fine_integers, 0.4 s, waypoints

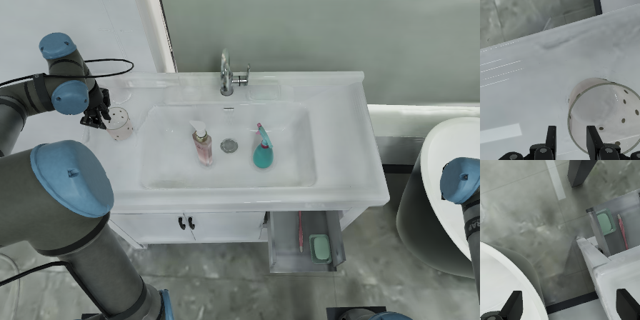R 291 -547 237, -1 0 -100, 35 94 0, 87. L 629 407 101, -1 0 -100, 97 -26 -1, 31. Camera 36 0 972, 46 -2 -89, -2 -100 1
29117,-54738,23675,-5516,-30806,-38,8696,62894,40688,10052,-24869,-19092,28,3132

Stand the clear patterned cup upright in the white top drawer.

29126,-54727,23692,-5510,-30804,-32,8760,63066,40725,5553,-24862,-19090,78,3139
